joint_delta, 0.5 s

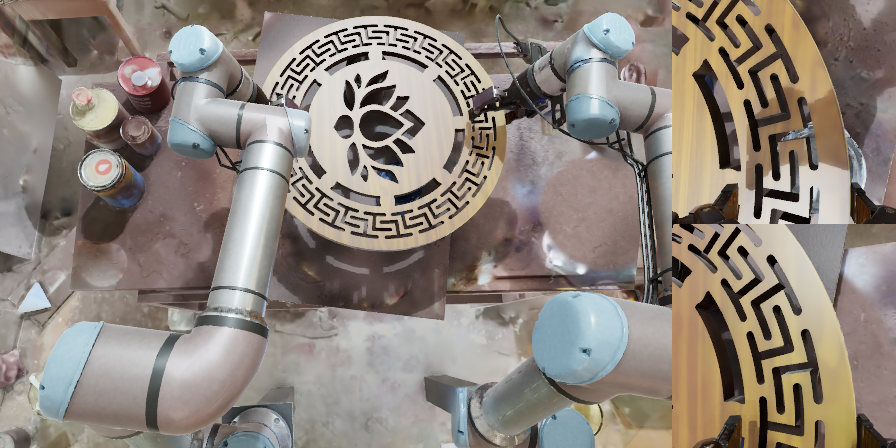R joints 76 -68 78 -96 -71 167, 660 -240 235, 0 33 -94, -1 -94 -33, 88. L joints 79 -67 79 -105 -109 -11, 662 225 227, -1 -33 -95, -1 95 -33, 88. Camera 214 160 1171, 24 -6 -97, -7 -100 4

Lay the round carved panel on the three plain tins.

R535515490483509533500 L530513481513492534499
